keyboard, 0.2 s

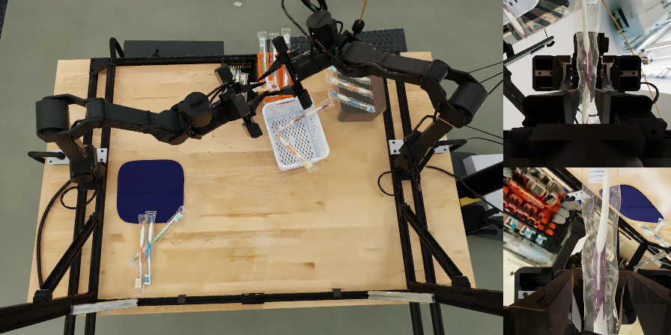R 34 807 432, -89 30 -34, 45 51 -74, 38. L 30 785 415, 85 0 52, -45 -50 74, 17. Camera 1027, 0 96 26, 100 0 0

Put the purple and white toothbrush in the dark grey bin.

R> a1 f1 x38 L> x17
